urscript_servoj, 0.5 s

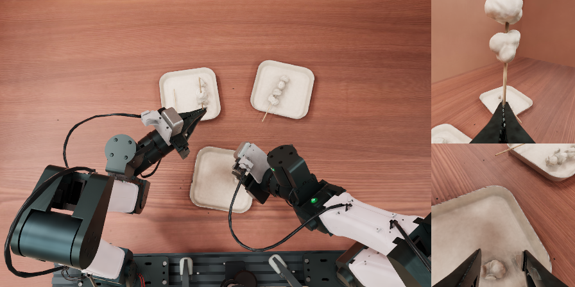R joints 40 80 19 20 -12 -10, 228 -20 59, 44 62 -65, 82 -58 0, 37. L joints -13 98 16 85 42 -3, 319 67 184, 58 -81 5, -81 -58 2, 1. Camera 19 28 894, 31 1 -95, -2 -100 -2
servoj([0.6942, 1.3902, 0.3234, 0.3443, -0.2116, -0.1808]) # right
rq_move(152) # right
servoj([-0.2200, 1.7020, 0.2836, 1.4793, 0.7379, -0.0483]) # left
rq_move(252) # left

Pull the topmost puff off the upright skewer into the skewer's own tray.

servoj([0.6419, 1.2131, 0.3866, 0.2778, -0.2982, -0.1744]) # right
rq_move(133) # right
rq_move(255) # left
